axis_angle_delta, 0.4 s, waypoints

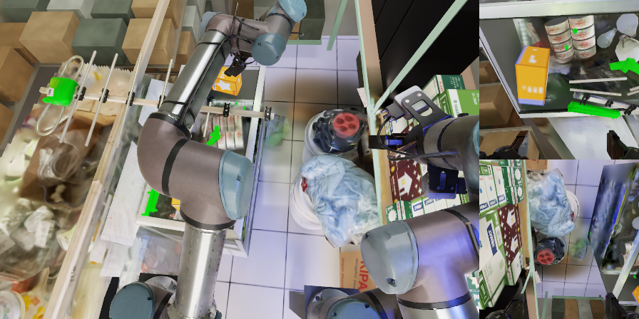R 373 -323 418, 46 -1 -89, -1 100 -2, 88. L 748 87 225, 9 62 -78, -99 14 0, 87. Camera 79 -42 984, 39 8 -92, 7 -100 -6

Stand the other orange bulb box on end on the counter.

left position: 6.3 -1.4 -11.0; rotation: -0.02 -0.04 -1.00 1.0; gripper: 8.8
